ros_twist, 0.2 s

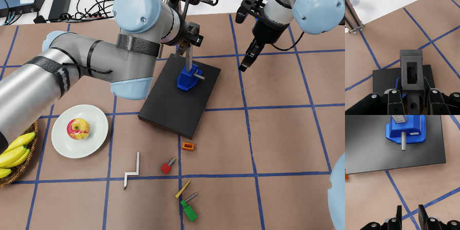R 616 -216 182, -14 28 -95, 84 -47 -26, 26. L 658 -41 269, 51 -31 -80, -51 -86 1, 27. Camera 171 -20 808, 41 4 -91, -2 -100 -5

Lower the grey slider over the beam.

right_twist: {linear: {x: 0.000, y: 0.000, z: 0.000}, angular: {x: 0.00, y: 0.00, z: 0.00}}
right_gripper: {position: 0.025}
left_twist: {linear: {x: 0.000, y: 0.000, z: -0.045}, angular: {x: 0.00, y: 0.00, z: 0.00}}
left_gripper: {position: 0.000}
